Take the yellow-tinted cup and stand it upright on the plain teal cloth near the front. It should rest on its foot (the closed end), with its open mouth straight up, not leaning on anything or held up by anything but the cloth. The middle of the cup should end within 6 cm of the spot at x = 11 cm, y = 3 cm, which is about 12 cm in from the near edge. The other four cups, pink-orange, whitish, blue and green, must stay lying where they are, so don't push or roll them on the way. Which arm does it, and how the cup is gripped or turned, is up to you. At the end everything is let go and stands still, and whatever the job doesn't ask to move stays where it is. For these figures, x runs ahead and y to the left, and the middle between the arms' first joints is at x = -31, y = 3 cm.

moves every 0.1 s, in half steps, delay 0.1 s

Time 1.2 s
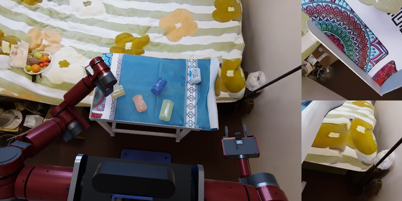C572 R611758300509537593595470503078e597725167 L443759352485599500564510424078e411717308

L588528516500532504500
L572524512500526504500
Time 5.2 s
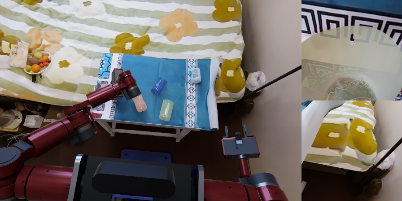C572 R611758300509537593595470503078e597725167 L452782359466593510503512401068e426711306

L500500500500500500494
L500500500500500500495
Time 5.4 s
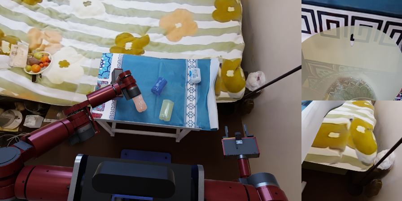C572 R611758300509537593595470503078e597725167 L452782359466593510503512401064e426711306

L500500500500500500494
L500500500500500500495
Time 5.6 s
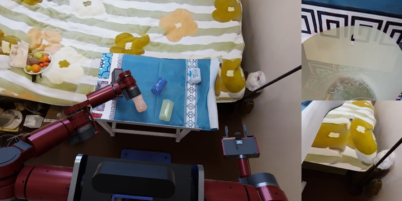C572 R611758300509537593595470503078e597725167 L452782359466593510503512401061e426711306

L500500500500500500494
L500500500500500500495
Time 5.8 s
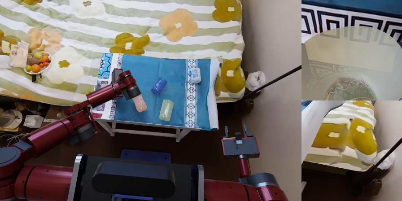C572 R611758300509537593595470503078e597725167 L452782359466593510503512401060e426711306

L500500500500500500495
L504488502500500500507
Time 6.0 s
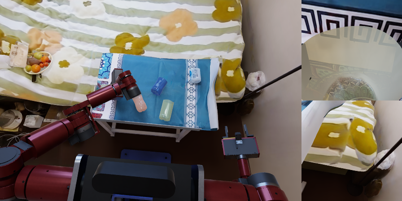C572 R611758300509537593595470503078e597725167 L452782359466593510503512401059e426711306

L506476501
L514454498
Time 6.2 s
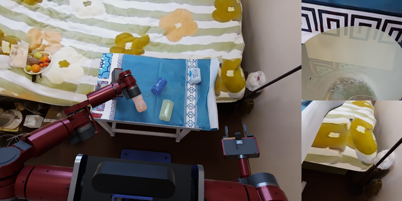C572 R611758300509537593595470503078e597725167 L452781359466593510503512401059e427710306

L521438497
L520450501
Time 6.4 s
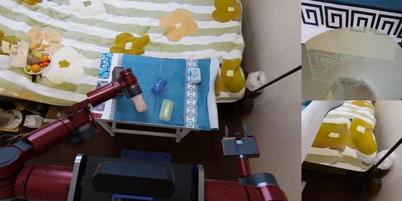C572 R611758300509537593595470503078e597725167 L453775358466593510503511401059e427708307

L513466502
L506484501
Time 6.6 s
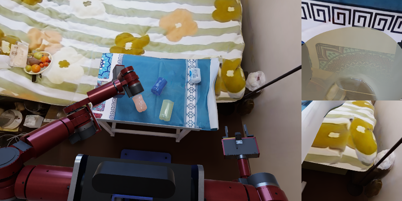C572 R611758300509537593595470503078e597725167 L455770358466593510503512401059e429706307

L502496501
hold
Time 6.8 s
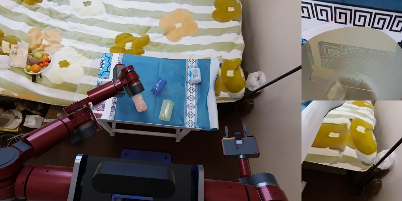C572 R611758300509537593595470503078e597725167 L456769358466594510503512401059e429705308

hold
hold
